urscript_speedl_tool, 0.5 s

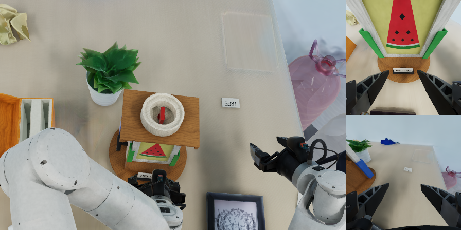R 448 1030 486, -31 59 75, 93 3 35, 80. L 150 1094 392, 1 71 71, 100 0 -2, 69. Camera 1170, 17 87 47, 98 -19 0

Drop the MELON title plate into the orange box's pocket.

speedl(in_tool([0.000, 0.000, 0.000, 0.00, 0.00, 0.00]), a=5) # right
rq_move(0) # right
speedl(in_tool([-0.003, 0.000, 0.024, 0.00, 0.00, 0.00]), a=5) # left
rq_move(34) # left
